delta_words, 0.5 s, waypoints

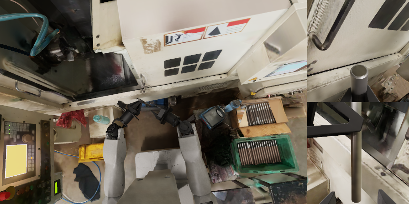R -63 886 161, -80 28 53, 52 -13 84, 37. L -139 860 197, 62 12 77, 71 -51 -49, 11. Base. Head -10 52. Camera 1150, -8 97 22, 100 8 0

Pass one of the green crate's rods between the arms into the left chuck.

R right 28 up 3 near 17 tipright 1 open 2 L right 0 tipaway 0 close 11 B500500500 E500500
